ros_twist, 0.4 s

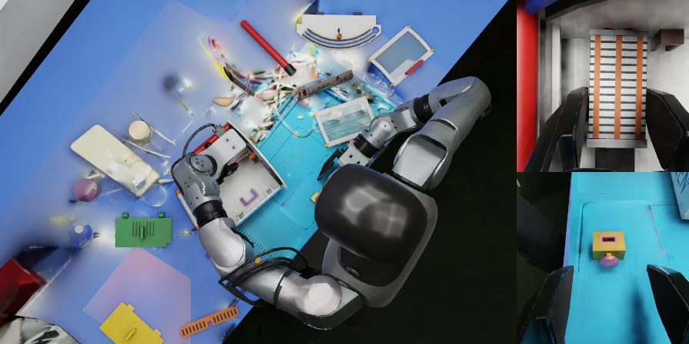R 96 -87 28, 15 86 -50, 98 -18 -1, 51. L 316 -14 33, -15 -49 -86, -95 30 -1, 38. Camera 130 154 1206, 10 -15 -98, -84 -55 0

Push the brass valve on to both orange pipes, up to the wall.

right_twist: {linear: {x: 0.005, y: 0.030, z: -0.011}, angular: {x: -0.01, y: 0.00, z: 0.00}}
right_gripper: {position: 0.050}
left_twist: {linear: {x: 0.000, y: 0.000, z: 0.000}, angular: {x: 0.00, y: 0.00, z: 0.00}}
left_gripper: {position: 0.000}
